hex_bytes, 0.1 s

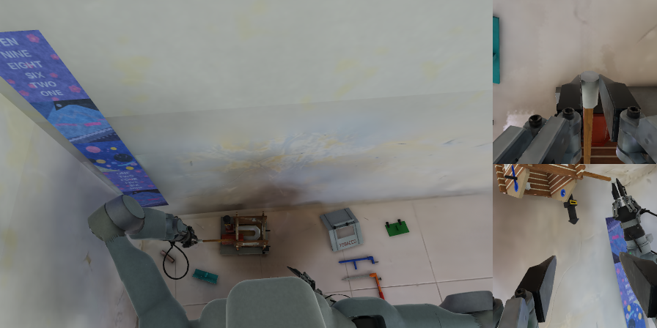R 134 1257 118, -69 37 62, -70 -14 -70, 55. L -237 1457 279, 25 97 1, -4 0 100, 14. Camera 1572, -1 91 41, 100 1 0

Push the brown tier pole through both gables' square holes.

80080080080080080072A7E98197FA800800800FFF
